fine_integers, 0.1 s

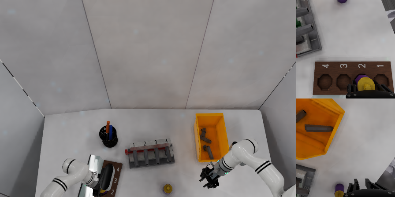R 305 -196 126, -16 30 -94, -89 -45 0, 24. L 309 259 48, -4 -16 -99, -97 23 0, 40. Camera 56 58 1359, 48 -2 -88, -3 -100 0
30546,-19553,12628,-24958,15331,4434,2428,30910,25916,4774,18678,-23556,1575,3971

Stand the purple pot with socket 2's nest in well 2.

30525,-19536,12623,-24957,15345,4424,2548,30841,25924,3986,18750,-23487,1557,0
